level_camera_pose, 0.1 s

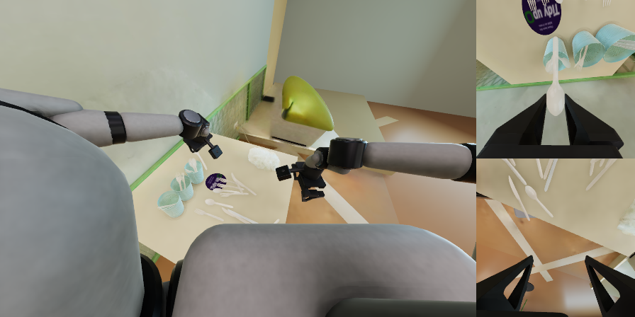R 235 452 282, -1 100 -2, -1 2 100, 90. L -187 419 461, -41 88 24, -52 -1 -85, 30. Base. Camera 682, 1 72 69, 100 -1 0
R559613320499600498499502600090 L453605365459588524448499415030 B500500500

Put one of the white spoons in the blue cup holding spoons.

L444602370451583527448497415025
